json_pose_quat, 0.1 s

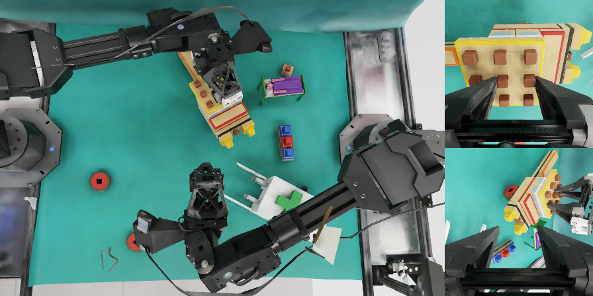R -96 -7 222, 72 6 -70, 70 -1 72, 48. L 117 -34 146, -18 -10 -98, -85 -48 20, 45. Camera -145 -12 826, 18 -5 -98, 0 -100 5
{"right": {"position": [-0.096, -0.007, 0.222], "rotation": [0.253, 0.647, 0.655, 0.296], "gripper": 0.048}, "left": {"position": [0.117, -0.034, 0.146], "rotation": [0.088, 0.859, -0.501, -0.052], "gripper": 0.045}}

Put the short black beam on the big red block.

{"right": {"position": [-0.102, -0.010, 0.231], "rotation": [0.250, 0.645, 0.659, 0.295]}, "left": {"gripper": 0.058}}
